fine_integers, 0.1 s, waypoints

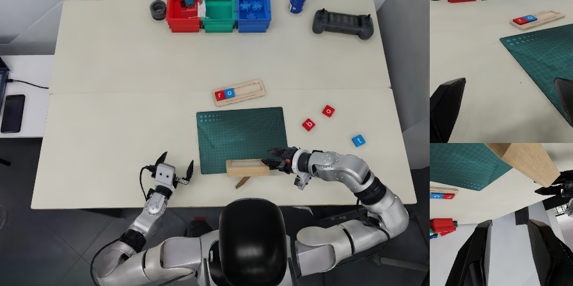R 246 -75 173, 33 68 -65, -77 59 23, 31. L 275 182 62, 90 -35 -25, -36 -93 1, 82. Camera 19 59 1006, 31 1 -95, -2 -100 -2
24627,-7512,17338,-9490,21936,7177,3069,27463,18153,6209,22799,-4149,17684,8166

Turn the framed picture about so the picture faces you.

22986,-5715,15920,-13733,22404,2920,6620,27039,18584,5659,23026,-4220,17515,8207
